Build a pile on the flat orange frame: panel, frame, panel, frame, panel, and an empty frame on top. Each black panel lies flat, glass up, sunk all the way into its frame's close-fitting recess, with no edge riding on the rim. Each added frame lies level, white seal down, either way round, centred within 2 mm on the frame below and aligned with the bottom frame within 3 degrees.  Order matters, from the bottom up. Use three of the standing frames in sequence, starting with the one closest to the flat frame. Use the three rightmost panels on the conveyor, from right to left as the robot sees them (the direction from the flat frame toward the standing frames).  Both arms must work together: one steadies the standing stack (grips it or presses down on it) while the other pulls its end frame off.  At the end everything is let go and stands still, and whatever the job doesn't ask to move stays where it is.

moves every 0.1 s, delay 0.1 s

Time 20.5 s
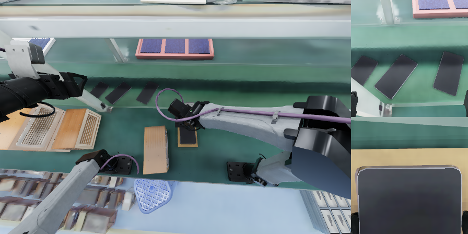C569 R510634295500596529600500500084 L407561311503554584600503495090

R492477489
R492477492501501503490
R492477499502501504490
R492477503503501505490
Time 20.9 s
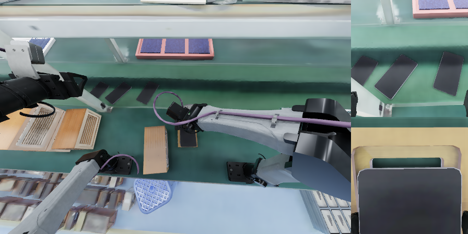C569 R510635291503596527600497500084 L407561311503554584600503495090

R494479504503501505490
R495480506503501505490
R496480507503501505490
R496481506503501505490
R497482505502501504490
R497482506502501504490
R497482506502501504490
R497482506502501504490
R497482506502501504490
R497482506502501504490
R496483505503500504490
R494486503502499504490
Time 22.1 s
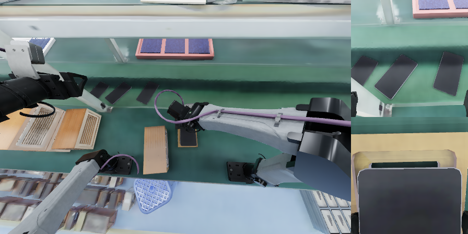C569 R510633293502596527600499498084 L407561311503554584600503495090

R494490501502499503490
R495496500
R497499499
hold
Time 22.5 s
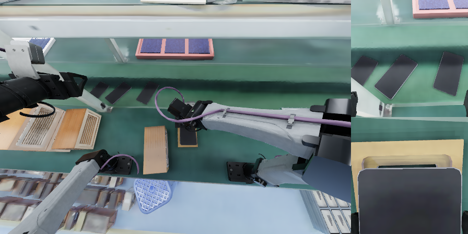C569 R510630293500596529600501498084 L407561311503554584600503495090

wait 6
R499502501
R499503502500499500490
R499505503
R499507504
R499508504
R500510504
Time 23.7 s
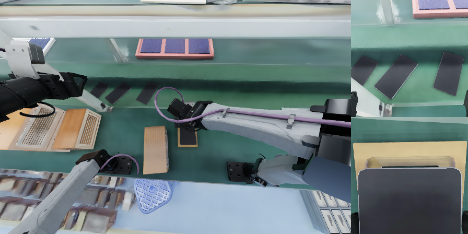C569 R509630294499596530600502499084 L407561311503554584600503495090

R501511504
R501512504
R502513502
R502514502
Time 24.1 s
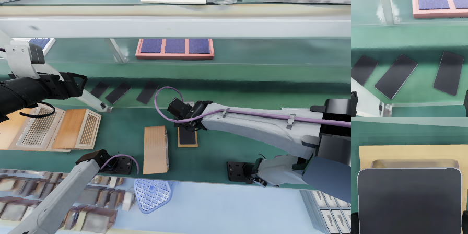C569 R508630294497595530600503500084 L407561311503554584600503495090

R503515501
R503516501498500498490
R504516501498500498490
R505517501498500497490
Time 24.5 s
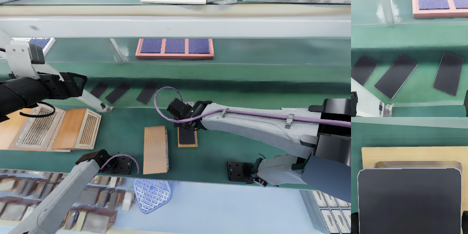C569 R507630295496595531600504501084 L407561311503554584600503495090

R506518500497500497490
R507518500497501496490
R507517501497501497490
R507517502497501497490
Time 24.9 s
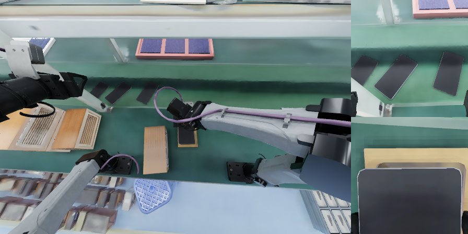C569 R507631295496595531600504501084 L407561311503554584600503495090

R506515502498501497490
R506515501498500497490
R506515500498500497490
R506515500498500497490
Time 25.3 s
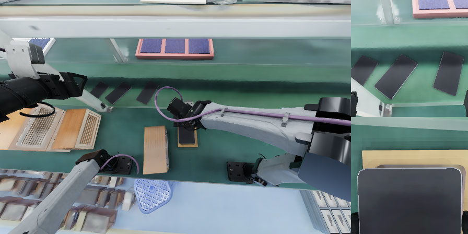C569 R507631295496595531600504501084 L407561311503554584600503495090

R506515500498501496490
R506513500498501497490
R505508499498501498490
R503503500
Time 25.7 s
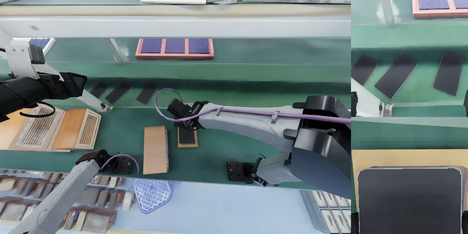C569 R508634295498596529600502501084 L407561311503554584600503495090

R503502500
R503502500
R503502500
R503500499
R503498499
R503495499
R503492499
R503490499
R502488499
R501486497
R500484495
R497482491
R496480487500500500490
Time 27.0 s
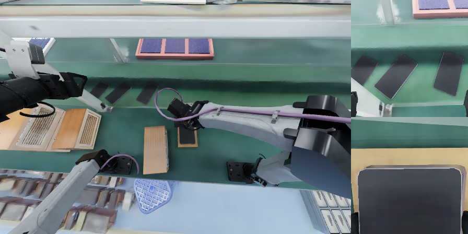C569 R509634295499596528600501500084 L407561311503554584600503495090

R495479488
R492478490
R493479496502501503490
R494481500502501503490
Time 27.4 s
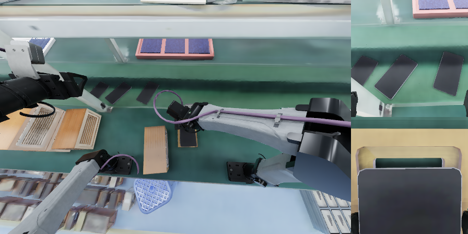C569 R509634291501597526600498501084 L407561311503554584600503495090

R495483502502501503490
R496485504503501503490
R497486504503501503490
R497487504502500503490
R498487504502500503490
R498488503502500503490
R497487502502500503490
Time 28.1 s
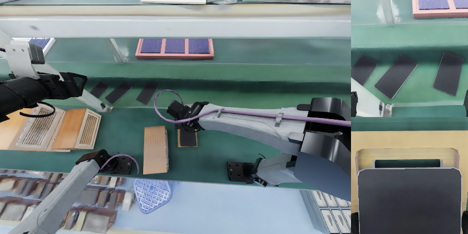C569 R510633292501597526600499500084 L407561311503554584600503495090

R496488501502499503490
R496487501502499503490
R496487500502499503490
R496489500502499503490
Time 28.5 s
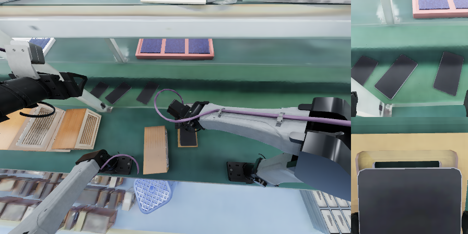C569 R510633292501596526600499500084 L407561311503554584600503495090

R497492500
R499498499
hold
hold
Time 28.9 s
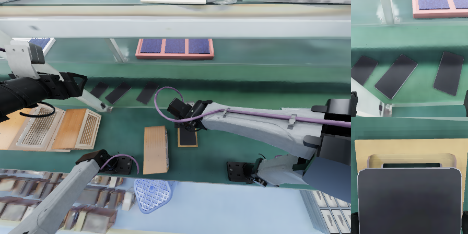C569 R509630293498596528600502500084 L407561311503554584600503495090

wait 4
R501503502
R500505504
R500507505
R500509505
R501510505
R501512504
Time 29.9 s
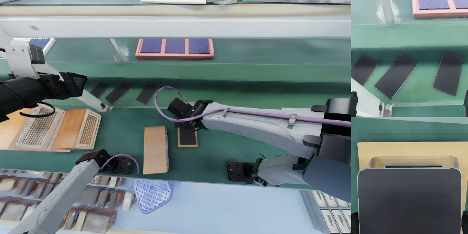C569 R508630294497596529600503501084 L407561311503554584600503495090

R501513502
R502514501
R502514501498501497490
R502514501498501497490
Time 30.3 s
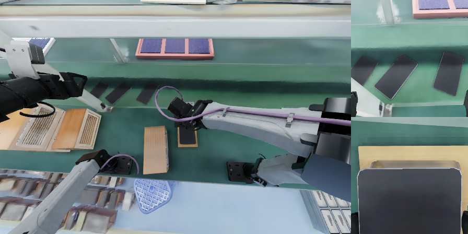C569 R508631294497596529600503501084 L407561311503554584600503495090

R502513501
R501511502
R501510503
R501511503
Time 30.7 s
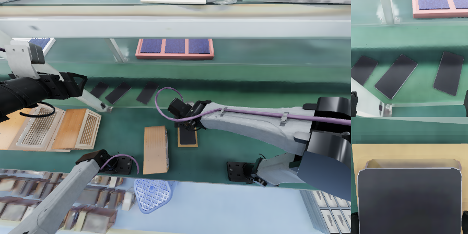C569 R509632294498596528600502501084 L407561311503554584600503495090

R501511503
R501510503
R501510503
R501509503
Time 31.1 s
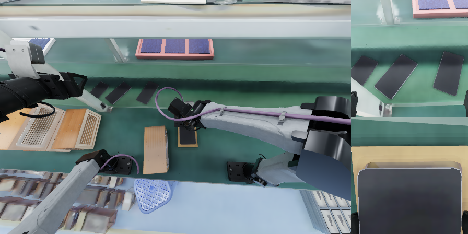C569 R509633295498596528600502500084 L407561311503554584600503495090

R500509503
R500508503
R500508503
R499506502
R497501503
R497499503
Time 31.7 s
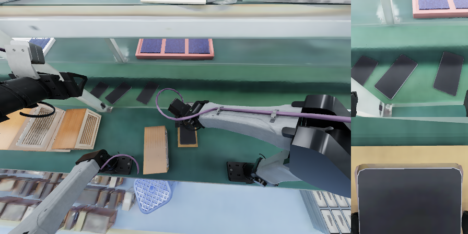C569 R509635295500596527600500500084 L407561311503554584600503495090

R498499502
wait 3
R499499501
hold
R499499502
hold
hold
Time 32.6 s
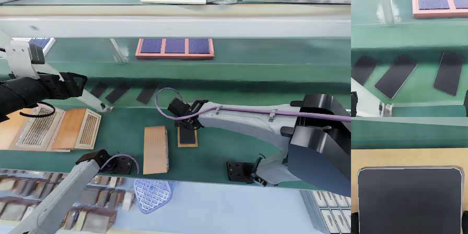C569 R509635296499596527600501500084 L407561311503554584600503495090

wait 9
R501499499
R501497499
R501495498
R502494497
R503494495
R503494495
R503494495
R504495496
R504495497
R504496498
R503497497
R503498497
R503499497
R503500498
R503500498
R503501499
R503501499
R503501500
R503501500
R502501501
R502501500
R502501500
R502501500
R502501500
R502501500
R502501500
R502501500
R502501500
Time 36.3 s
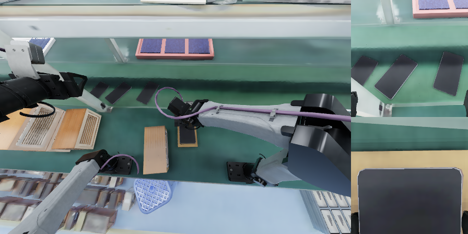C569 R509635296499596527600501500084 L407561311503554584600503495090

hold
hold
hold
hold
R500499500501500500514
